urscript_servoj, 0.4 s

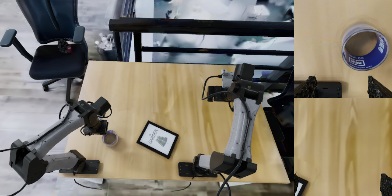R joints -14 78 99 -83 -6 -13, 282 -362 312, 47 -2 -88, -1 -100 1, 94. L joints -34 70 57 -77 0 -35, 149 208 130, -1 0 -100, 0 -100 0, 60. Camera -136 -26 969, 51 -1 -86, 2 -100 2
servoj([-0.2510, 1.3630, 1.7332, -1.4511, -0.1016, -0.2244]) # right
rq_move(0) # right
servoj([-0.6017, 1.2250, 0.9909, -1.3411, 0.0028, -0.6135]) # left
rq_move(93) # left

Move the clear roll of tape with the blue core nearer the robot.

halt
